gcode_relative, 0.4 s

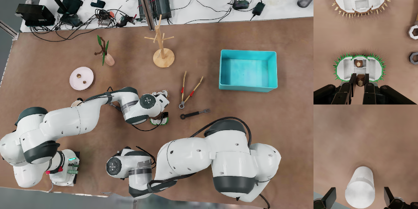R -25 30 123, -5 0 -100, 61 -79 -3, 85. L 277 -84 99, 2 -2 -100, 4 -100 2, 19. Camera 31 -244 1247, 27 15 -95, 4 -99 -14

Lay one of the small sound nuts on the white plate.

T1 G91 G1 X50.4 Y-28.8 Z-0.7 A0.0 B-0.5 C-6.1 S85.2
T2 G91 G1 X21.2 Y45.9 Z2.3 A0.3 B-0.1 C0.0 S0.0
